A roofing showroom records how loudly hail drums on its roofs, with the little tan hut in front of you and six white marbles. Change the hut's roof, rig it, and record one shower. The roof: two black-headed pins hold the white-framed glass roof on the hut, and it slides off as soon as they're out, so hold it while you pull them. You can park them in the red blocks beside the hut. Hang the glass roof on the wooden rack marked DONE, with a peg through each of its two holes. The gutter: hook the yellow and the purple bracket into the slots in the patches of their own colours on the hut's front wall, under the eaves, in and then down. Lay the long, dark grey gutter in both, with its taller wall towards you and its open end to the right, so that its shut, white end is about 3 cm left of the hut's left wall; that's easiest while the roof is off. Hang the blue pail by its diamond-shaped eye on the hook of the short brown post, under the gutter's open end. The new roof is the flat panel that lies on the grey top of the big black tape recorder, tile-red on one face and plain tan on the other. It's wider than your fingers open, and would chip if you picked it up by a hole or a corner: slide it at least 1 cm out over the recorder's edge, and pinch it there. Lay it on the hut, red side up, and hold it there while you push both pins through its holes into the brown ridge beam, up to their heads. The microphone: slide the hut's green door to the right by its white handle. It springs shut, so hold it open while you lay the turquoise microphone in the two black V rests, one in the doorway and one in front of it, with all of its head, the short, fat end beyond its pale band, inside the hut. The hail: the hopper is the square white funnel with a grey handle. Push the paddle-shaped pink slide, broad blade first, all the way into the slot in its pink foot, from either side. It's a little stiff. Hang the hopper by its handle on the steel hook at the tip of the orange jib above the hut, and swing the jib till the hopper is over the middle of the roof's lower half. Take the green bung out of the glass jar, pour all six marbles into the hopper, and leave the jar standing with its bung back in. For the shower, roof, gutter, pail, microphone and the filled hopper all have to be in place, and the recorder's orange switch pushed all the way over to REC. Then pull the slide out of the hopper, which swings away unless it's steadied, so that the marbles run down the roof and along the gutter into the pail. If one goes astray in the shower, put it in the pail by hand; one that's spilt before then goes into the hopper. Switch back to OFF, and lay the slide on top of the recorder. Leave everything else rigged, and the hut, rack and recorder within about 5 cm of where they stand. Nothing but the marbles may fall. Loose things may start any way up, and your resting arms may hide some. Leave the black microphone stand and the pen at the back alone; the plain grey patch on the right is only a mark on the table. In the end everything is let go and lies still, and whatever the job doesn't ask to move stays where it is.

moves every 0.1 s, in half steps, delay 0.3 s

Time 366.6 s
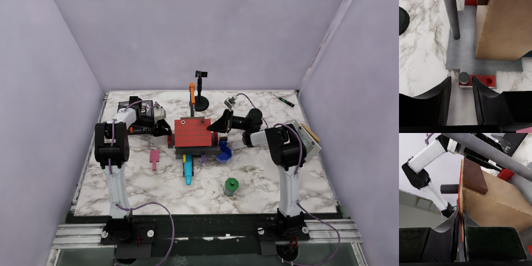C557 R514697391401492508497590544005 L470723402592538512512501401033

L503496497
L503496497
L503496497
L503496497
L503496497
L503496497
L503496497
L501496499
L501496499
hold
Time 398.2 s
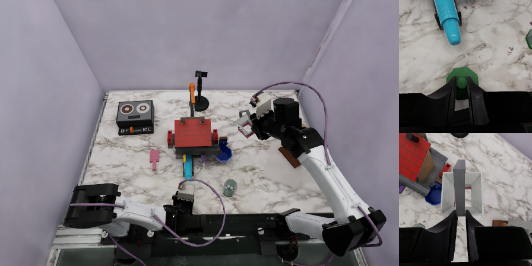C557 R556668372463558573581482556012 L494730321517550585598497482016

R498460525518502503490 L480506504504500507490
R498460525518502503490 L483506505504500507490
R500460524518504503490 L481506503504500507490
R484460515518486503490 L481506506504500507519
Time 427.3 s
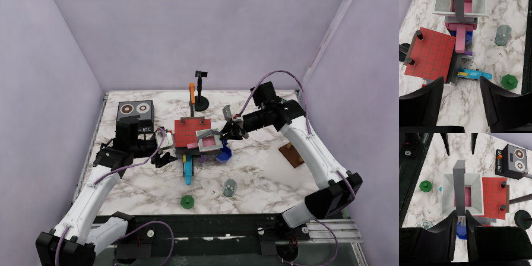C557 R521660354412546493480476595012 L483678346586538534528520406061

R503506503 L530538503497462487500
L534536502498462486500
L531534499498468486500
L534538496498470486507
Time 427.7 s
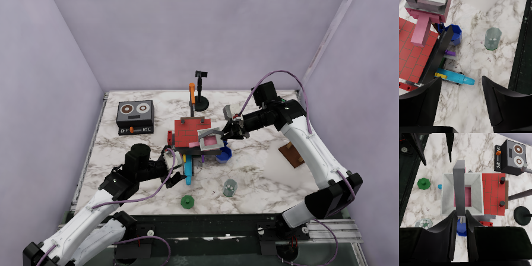C557 R523661355413548495481476595012 L491687336584536541538515409067

L535536504498470486507
L538538504499472487505
R483510507487504503490 L549542495498476486500
R467518514474508510490 L550542496498474486500
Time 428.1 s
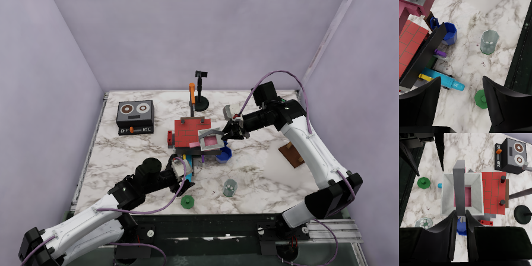C557 R523661355413549495482476595012 L498695332582534547546511412071

R461522519470510511490 L543530500500474484500
R449534521462512515490 L545526500500474482500
R441544515455510516490 L549524504501474480500
R440540508458506516490 L545526503500478482500
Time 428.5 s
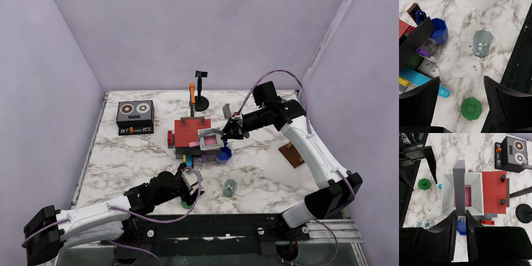C557 R522661356412548496485480597012 L507704327580534549550507414073

R439536506459504517490 L555520505500480482500
R440534505459504517490 L565506510500478479500
R446532502462504517490 L567496510500480479500
R452532497467502514490 L570500513500484482500
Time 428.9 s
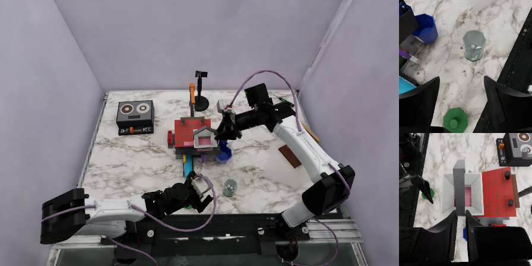C557 R517667359411545496493496600012 L515712324578533553555504416073

R459530493472500511490 L565494520501484480500
R465528488475498508490 L557504519501486486500
R468528485478498509490 L547510514499490490500
R475524487483496507490 L532496512502492490500
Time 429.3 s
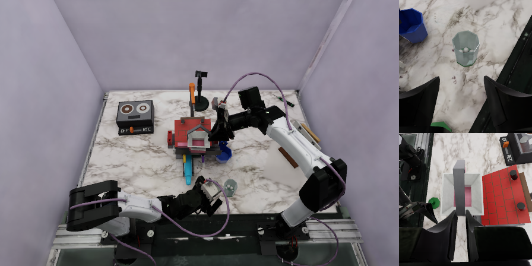C557 R512671361409540494498510599012 L524718323576533556559501419073

R479518489487494506490 L526492517502490490500
R481510490493494507490 L520494520503490495500
R484510490494492505490 L520500522503490497500
R484510490494492505490 L516504521503492500500
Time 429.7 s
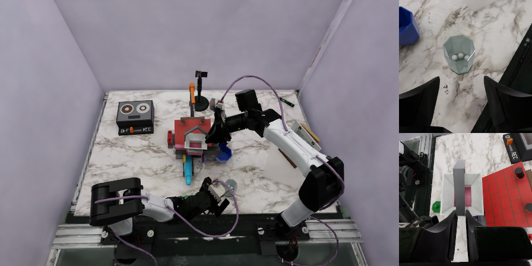C557 R510674360408539494501518598012 L530722323575533557560499420073

R485512489494492505490 L513504521503492500500
R485510489494492505490 L511502522503492500500
R484510488494492505490 L513502521503492500500
R485510489494492505490 L511502522501492499500
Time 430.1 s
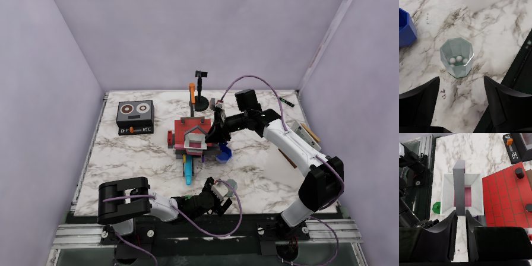C557 R510674361408538494501518598012 L533724324575534558561499421073

R485510489494492505490 L507498520501492499500
R485510489494492505490 L503494519503492497500
R485510489494492505490 L502490517503492497500
R485510489494492505490 L502490517503492497500
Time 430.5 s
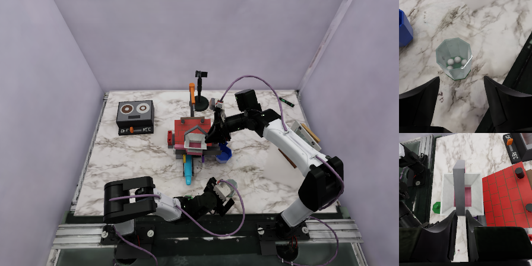C557 R510674361408538493501518598012 L534726324574535557561500421073

R486510491496494504490 L502490517503492497500
R491508492497496503490 L502490517503492497500
R496506496 L500492518503492497500
R499502499 L500494516503494497500
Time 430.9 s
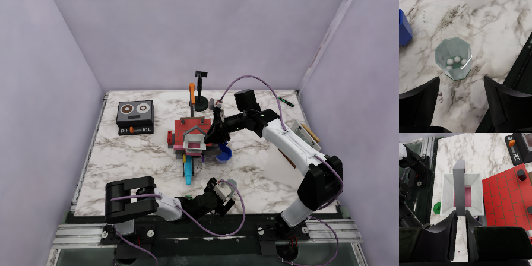C557 R509674360407537491499519598012 L535726324574535557561500421073

R499504499 L498498513
R500504497 L498498510
R500504497 L498498507
R500506497 L498498507
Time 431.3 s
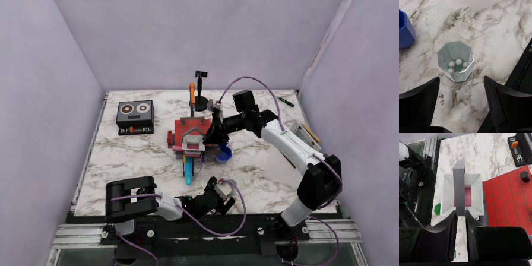C557 R508674360407536490497520598012 L535726326573534559563500422073

R500506497 L498498507
R500504497 L498498507
R500504497 L498498507
R500504497 L498498507
R500504497 L498500504
R500504497
R500504497
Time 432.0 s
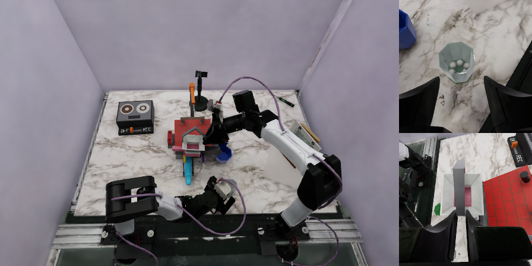C557 R508675360407536490497520598012 L535725326573533560563500423073

hold
hold
hold
hold
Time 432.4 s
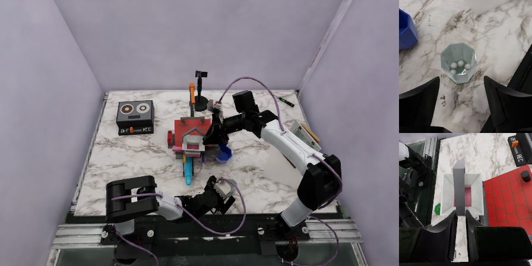C557 R508675359407536490497520598012 L535725327573533560564500423073

hold
L507514507499494501500
L512526513500490500500
L517532519500488500500
L513520515500490497500
L515508514500490494500
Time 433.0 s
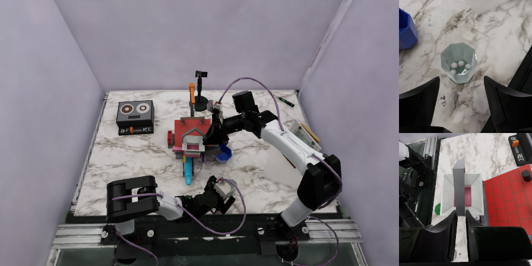C557 R508675359407536490497520598012 L535726327572534561564501424073

L515498514499490493500
L516502512499490493500
L512508511499492496500
L509510510499492496500
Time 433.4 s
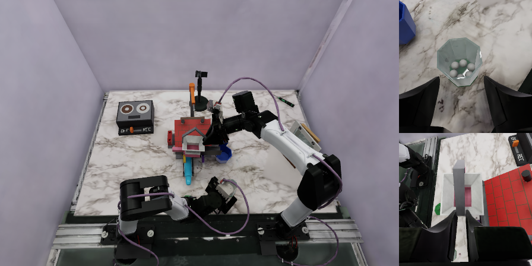C557 R508675359407536490497521598012 L536732329568535564568503426073

L509510510499492496500
L509508510499492496500
L509502508499494496500
L505498506499496496500
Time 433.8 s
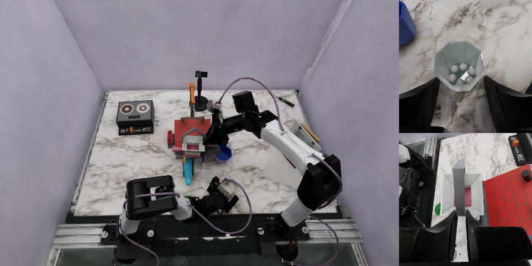C557 R508675359407536490497521598012 L538734331566534566570503429073

hold
hold
L501500501497498497460
L501500501497498497460
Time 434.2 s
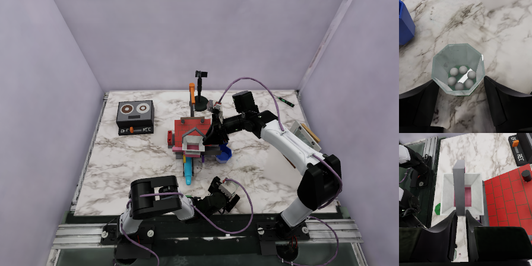C557 R508675359407536490497521598012 L539734332565533568571502430073

L500500500499498499460
L500500500499498499460
L500500500499498499460
L500500500499498499460
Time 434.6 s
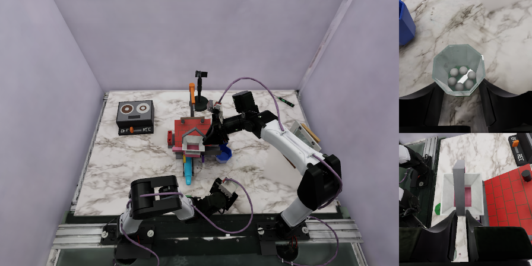C557 R508675359407536490497521598012 L539734332565533568572502430054

hold
hold
hold
hold
L493486498498500507490
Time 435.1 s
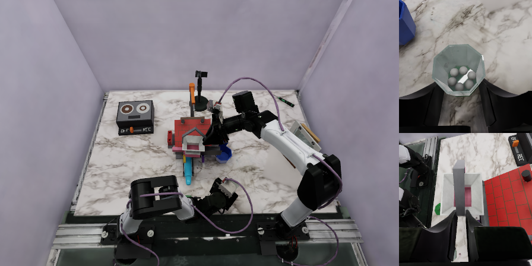C557 R508675359407536490497521598012 L539734332565533568572501431054

L485470495496500514490
L479450492493498514490
L475430490491496511490
L459434478487492506490
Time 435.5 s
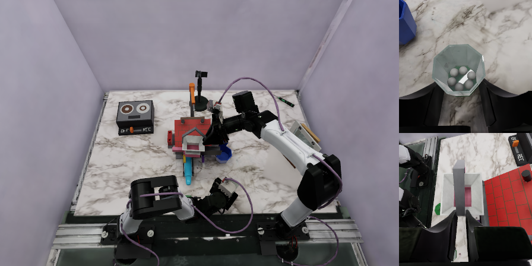C557 R508675359407536490497521598012 L539734332565534569573501431054

L440456465483488507490
L418482452478486511490
L421504453479488513490
L421472455474484507490
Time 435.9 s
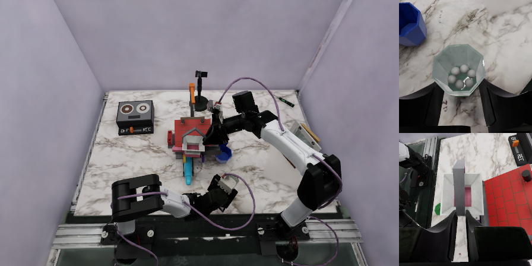C557 R508675359407536490497521598012 L536725331561539569575501433054

L426430461469480498490
L426390464461476489490
L431366467456474483490
L435376475453472486490
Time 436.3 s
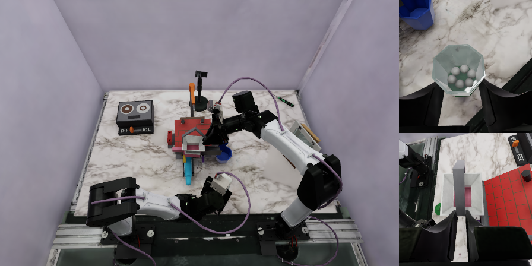C557 R508675359407536490497521598012 L527721325556547568579495438054

L429402474449474494490
L429422480448476498490
L432426483446478499490
L440430486446478497490
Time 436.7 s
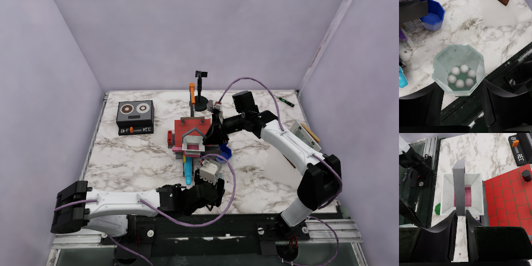C557 R508675359407536490497521598012 L522696322556549567583472451054

L451434487445478495490
L461442489445480492490
L469450492445480490490
L484466500447480488490
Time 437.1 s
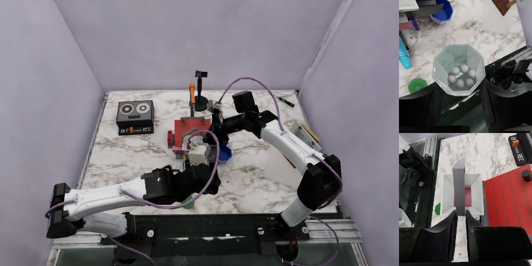C557 R508675359407536490497521598012 L516680323550560562586458471054

L495476507451482484490
L501496507464488489490
L501510501475494493490
L503516495483500496490
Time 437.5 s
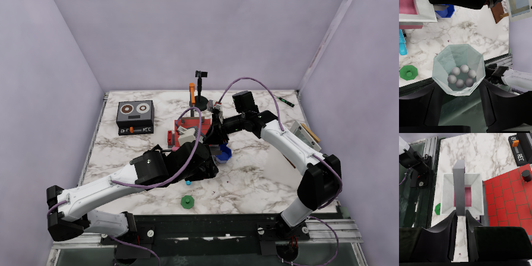C557 R508675359407536490497521598012 L513669327548568556584446494054

L503514495489500496490
L503516500493500498490
L504518504
L505520506496500498490
